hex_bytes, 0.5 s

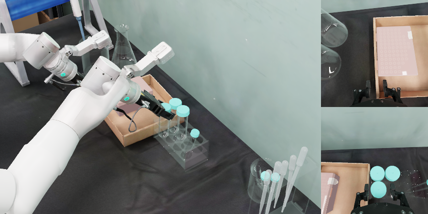R 8 914 993, 57 72 39, 56 0 -83, 49. L -187 992 1148, 49 82 30, 52 1 -86, 29. Camera 1035, 0 67 74, 100 0 0

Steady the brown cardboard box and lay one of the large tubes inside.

8197E37F48208197FE9CA800800800800800800FFF
